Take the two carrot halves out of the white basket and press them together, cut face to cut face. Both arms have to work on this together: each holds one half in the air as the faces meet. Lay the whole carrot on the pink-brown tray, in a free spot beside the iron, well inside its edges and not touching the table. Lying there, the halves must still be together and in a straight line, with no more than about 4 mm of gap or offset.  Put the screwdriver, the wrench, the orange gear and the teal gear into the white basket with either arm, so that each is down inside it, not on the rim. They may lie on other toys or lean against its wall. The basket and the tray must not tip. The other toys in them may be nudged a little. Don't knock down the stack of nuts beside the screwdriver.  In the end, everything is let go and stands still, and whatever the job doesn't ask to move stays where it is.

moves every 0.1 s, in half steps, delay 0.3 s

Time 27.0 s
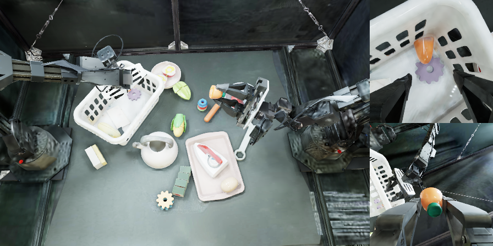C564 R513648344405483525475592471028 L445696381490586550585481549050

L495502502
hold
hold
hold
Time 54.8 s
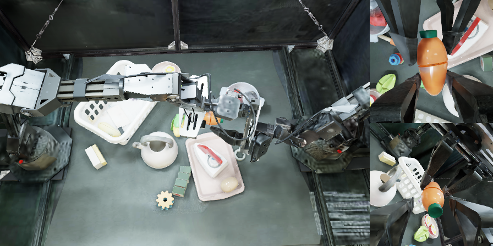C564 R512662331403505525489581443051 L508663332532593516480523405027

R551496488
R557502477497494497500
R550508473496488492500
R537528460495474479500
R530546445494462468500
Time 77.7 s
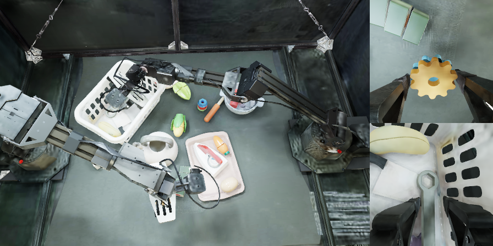C564 R432706368440579487570544445033 L478699284499600501521502402053

R538432526499504497500 L446428551
R551432541499506496500 L429416577
R572416567499506497500 L417418600
R586406581497506497500 L413428611
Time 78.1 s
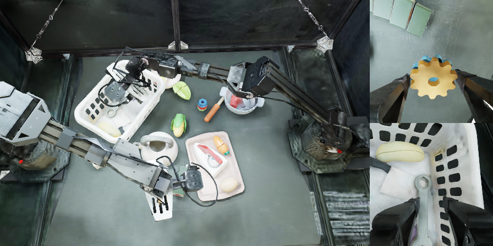C564 R434696367440579487571545446033 L476695285500600501521501402053

R596404582497506497500 L412448624501506504490
R601404580497504497500 L412464630502512505490
R603408570 L415488636504520506490
R605412564 L418506639504526506490
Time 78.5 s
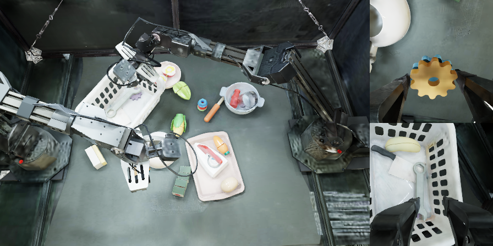C564 R446678376440579488570545445033 L462677302501600501519500402053

R607416563 L426530639503530510490
R609418559 L434546640503530510490
R607424556497500497500 L442568637502530511490
R606428556 L450582633500530511490
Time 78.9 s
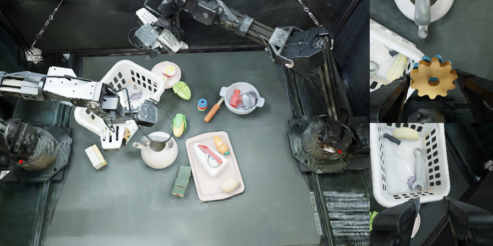C564 R463659388440579488570545445033 L448673326501600502504502400053

R585450547 L457594623499522510490
R564460535 L464604610497512509490
R533486520 L473598577497504509490
R513500511 L482586547497500508490
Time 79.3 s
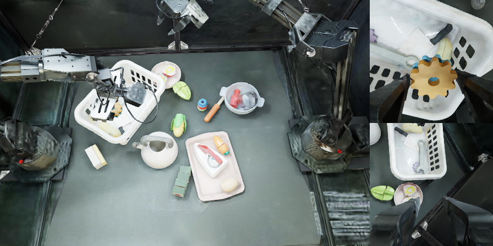C564 R481643397440579488570545445033 L439682350498600504483504402053

R502510505 L488586515495502507490
R501514504 L491592501496502505490
R500514506 L491582497495500507490
R502514507 L489566494495500507490
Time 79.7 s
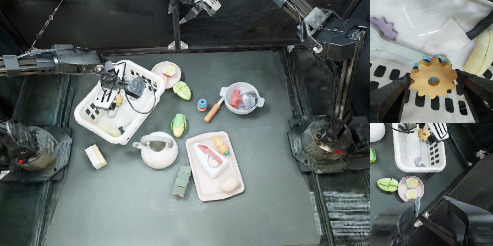C564 R488638400440579488570545445033 L435694364497600505479504402053

R499514504 L487544495495500507490
R501512504 L487530494495498507490
R500514506 L485524495495498507490
R499512504 L487522495495498507490
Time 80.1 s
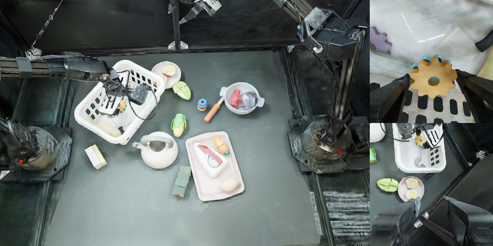C564 R488638400440579488570545445033 L436704364497600505478504403053

R501510504 L485522495495498507514
R501508504 L487522495495498507508
R499506502 L489516496498498506506
L494510498
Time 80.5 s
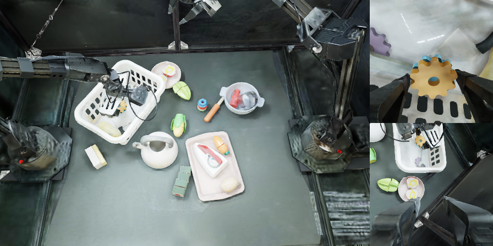C564 R488639400441579488570544444033 L436705364497600504478504403053

L496506499
hold
hold
hold
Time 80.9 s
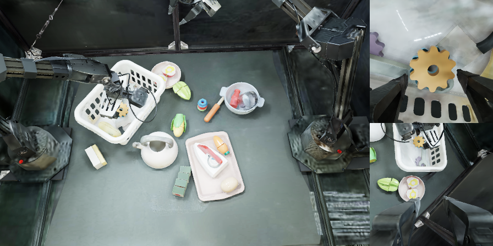C564 R488639401441580487571544444033 L434707363495600503479502402059

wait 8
L502472501
L501444503
L509426503
L517418506502498494500
L544414501507486492500
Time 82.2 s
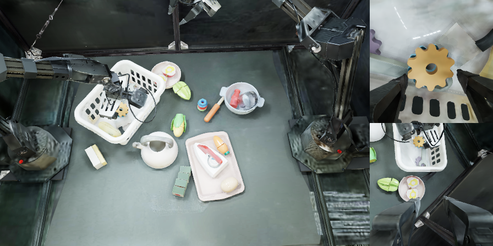C564 R488639401441580487571544444033 L433706363493600503479501402059

L570408495510474491500
L605404484513462488480
L629404477516454484480
L645422474515448482488
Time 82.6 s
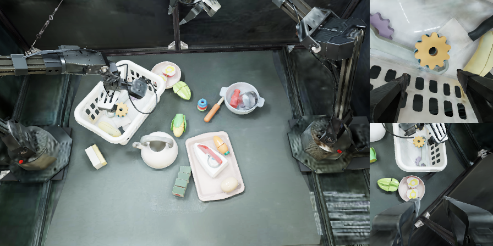C564 R488639401441580487571544444033 L436694364493600504487503401059

L653436473515446480500
L655464473514444477500
L660482473513444475500
L657510474510444472500
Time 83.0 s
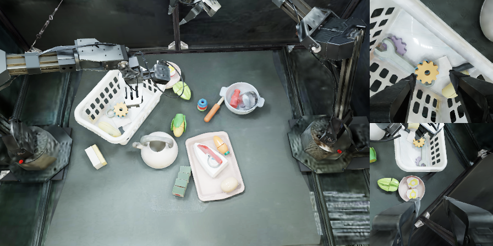C564 R488639401441580487571544444033 L458681360498599511520511403039

L653528473508444471500
L644550476508448471500
L638564476506454470500
L610560481504468476500
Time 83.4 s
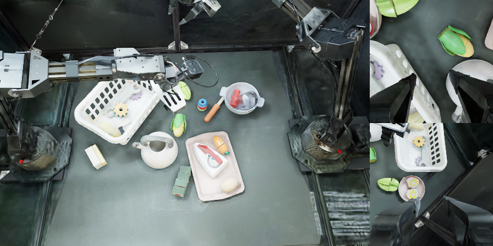C564 R488639401441580487571544444033 L481681356504598518553513416039

L586552485502480482500
L551518494502490488500
L530492500503498491500
L519476500503500492500
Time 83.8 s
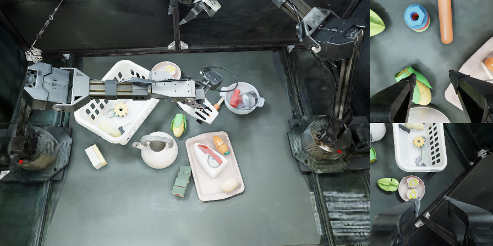C564 R488639401441580487571544444033 L504697352511597524578506438039

L515474499503502492500
L513472498503502492500
L513472498503502492500
L511474498502502494500
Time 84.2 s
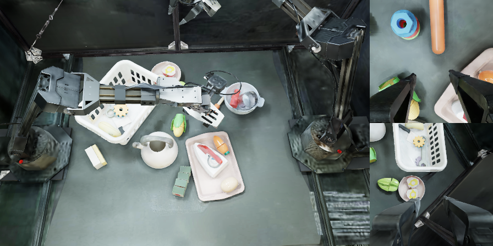C564 R488639401441580487571544444033 L508701352512596524580505441039

L509478499502500494500
L502486501
L503486499
L500488500
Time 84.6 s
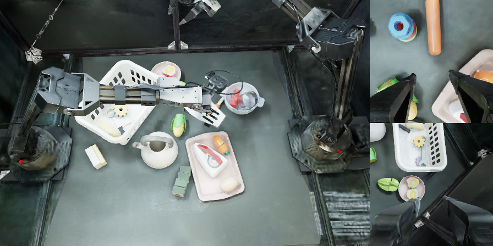C564 R488639401441580487571544444033 L509700351513596525580504440039

L499492502
L499496502
hold
hold
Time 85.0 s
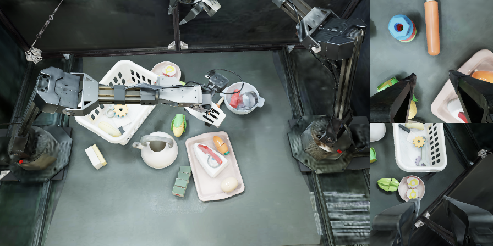C564 R488639401441580487571544444033 L509699351514596525580504440039

hold
L509518505
L518538510500498500500
L521562518
L518588521
L511582523
L507570523
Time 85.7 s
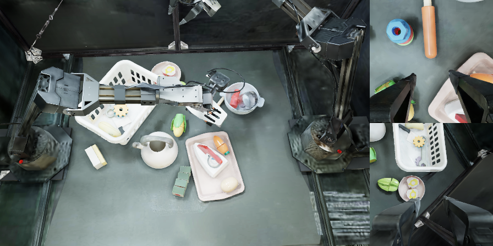C564 R488639401441580487571544444033 L511699352516595526580502440039

L504552520
L501544515
L499534510
L497528509
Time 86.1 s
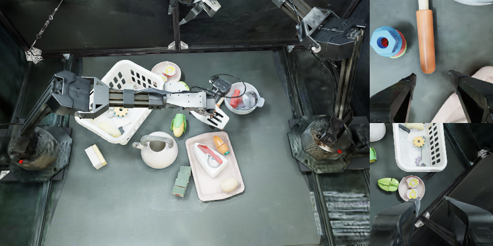C564 R488639401441580487571544444033 L514709354516595526580502440039

L497524509
L497524509
L495526509
L497518508
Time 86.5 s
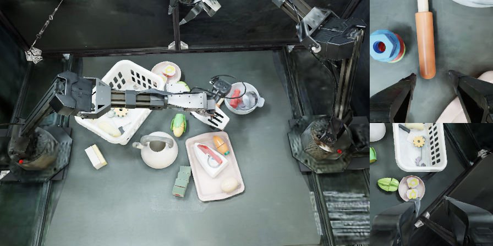C564 R488639401441580487571544444033 L514711354517595526580502440039

L498508506499498502468
L499504502500498500468
L497506501499498502482
L498504499499500502489
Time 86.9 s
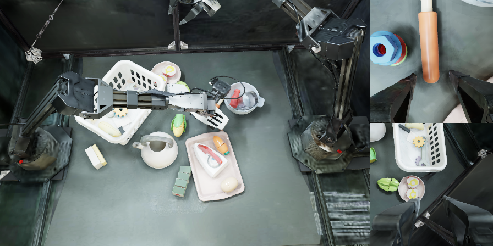C564 R488639401441580487571544444033 L514713355515595526581503441032

L500502500500500500489
L498502499500500500489
L497494501499490502490
L497488501499480502490
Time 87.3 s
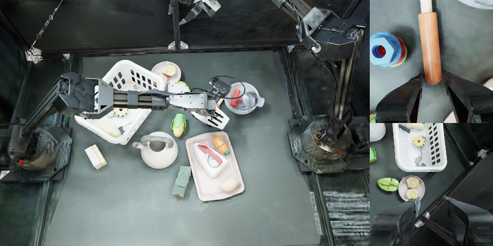C564 R488639401441580487571544444033 L514713355515595526581503441019

L498476499500472500490
L503464499501466498490
L503462497501470498490
L504466495501474498490
L505478493501486498490
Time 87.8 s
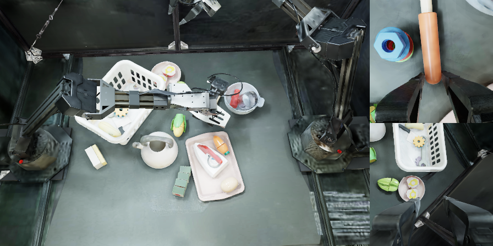C564 R488639401441580487571544444033 L513712356511596527588503453019

L505484493
L505472491
L505456491
L505442491
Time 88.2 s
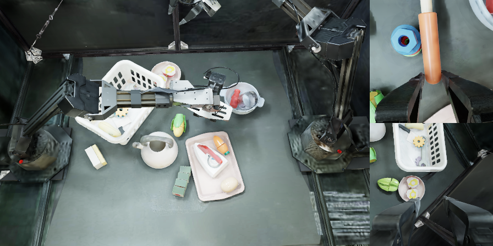C564 R488639401441580487571544444033 L513708357507596528594503467019

L505438491
L506448489
L506462487
L508468488
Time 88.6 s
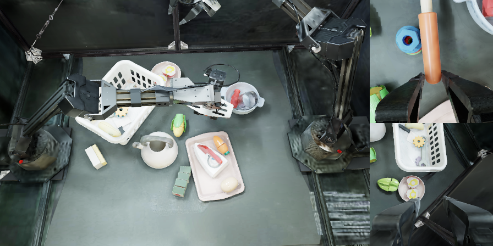C564 R488639401441580487571544444033 L513704357505596529595504468019

L508470490
L508472490
L506474487
L506474489
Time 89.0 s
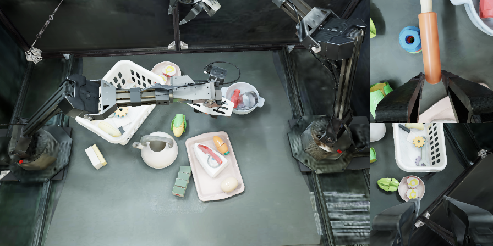C564 R488639401441580487571544444033 L513701357505596529595505469019

L506478494
L501490496
L501494503
hold
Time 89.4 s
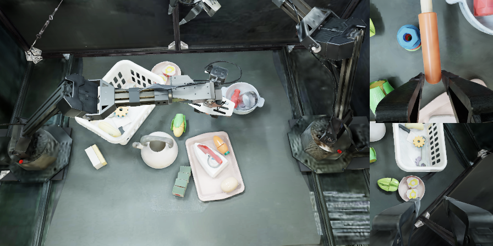C564 R488639401441580487571544444033 L513699356507596529594503467019

hold
hold
hold
L480480495
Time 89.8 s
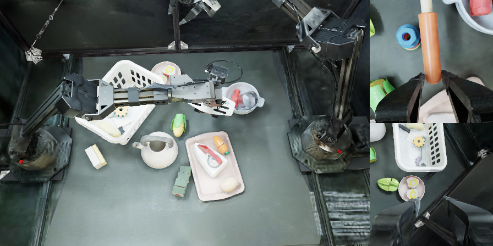C564 R488639401441580487571544444033 L514698356507595529594503467019

L462456489
L420436481
L389430472
L367434469
L358444470
L349462473496506505490
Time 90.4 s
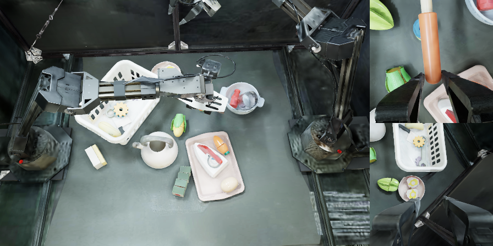C564 R488639401441580487571544444033 L505688354508595529594502467019

L343476475492512506490
L340504480483524505490
L338524486476530502490
L348564498473528497490
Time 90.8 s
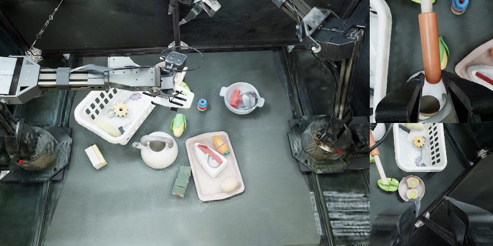C564 R488639401441580487571544444033 L481674349510596527593500464019

L358594506473526493490
L399630505477518492490
L434652507482510492490
L468648501488504498490
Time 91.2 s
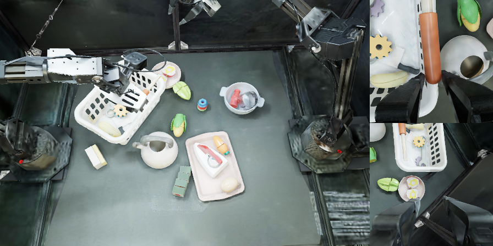C564 R488639401441580487571544444033 L454675346519597512584491446019

L487630500492500504490
L491604495494498511490
L489582494494498511490
L487558494494498511490
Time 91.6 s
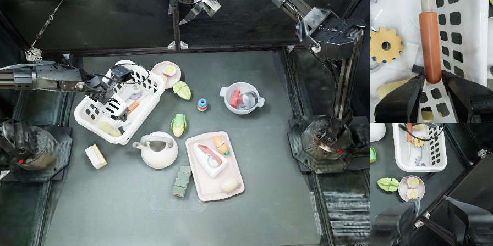C564 R488639401441580487571544444033 L444694348528596503577480440019

L485544495494498511490
L482538492496500511490
L481536493496500511490
L485534495496500511514
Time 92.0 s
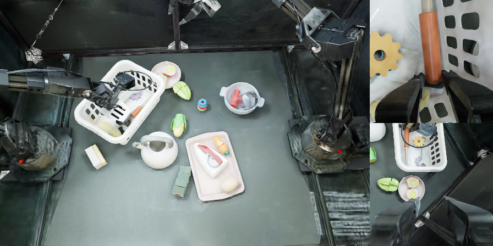C564 R488639401441580487571544444033 L445702348528596503578479441019

L483534494494498511514
L487524494497500508510
L492516497
L496508499
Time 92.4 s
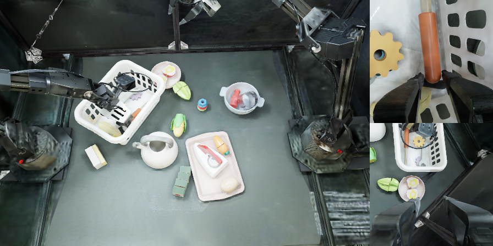C564 R488639401441580487571544444033 L444704348526596502578480441026

hold
hold
hold
hold
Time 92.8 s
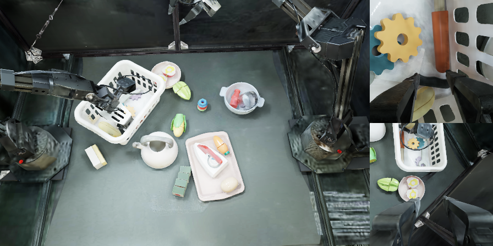C564 R488639401441580487571544444033 L443706347524597501578481441031

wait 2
L498480499
L496460501
L496422501
L499394504
L499378504
L497376503
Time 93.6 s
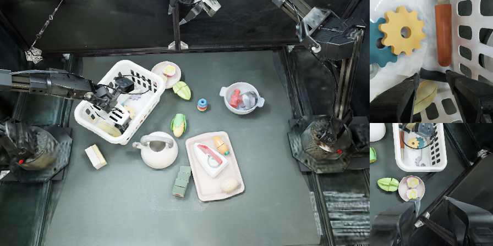C564 R488639401441580487571544444033 L441704347522598501579483441031

L498394506
L500414506
L502448505
L504468506
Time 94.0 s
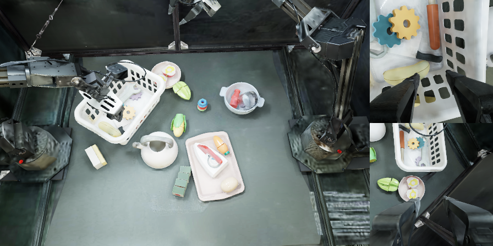C564 R488639401441580487571544444033 L440688346522598501579483441031

L506480506
L508484507
L508484507
L508484507
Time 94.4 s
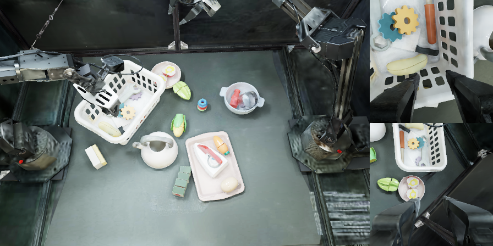C564 R488639401441580487571544444033 L439679346522598501578483440031

L506488506
L503492503
L501496503
hold
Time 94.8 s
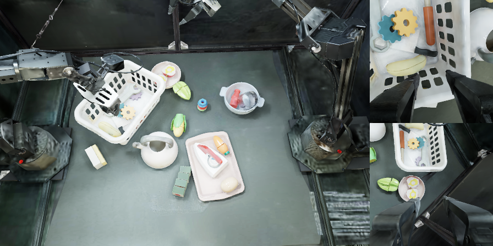C564 R488639401441580487571544444033 L440678347523597501578482440031

hold
hold
hold
hold
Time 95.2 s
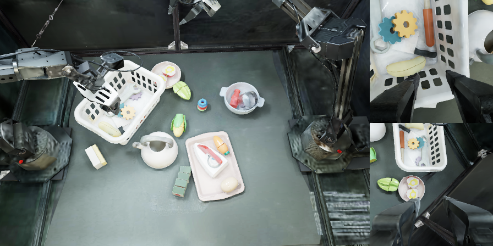C564 R488639401441580487571544444033 L440677347524597501578482441031

hold
hold
hold
hold
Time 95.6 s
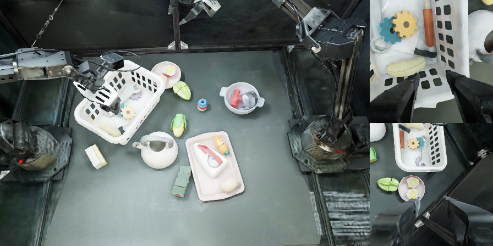C564 R488639401441580487571544444033 L440677347524597502578482441031

hold
hold
hold
hold
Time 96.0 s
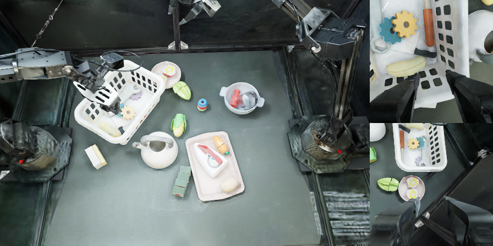C564 R488639401441580487571544444033 L440677347524597502579482441031

hold
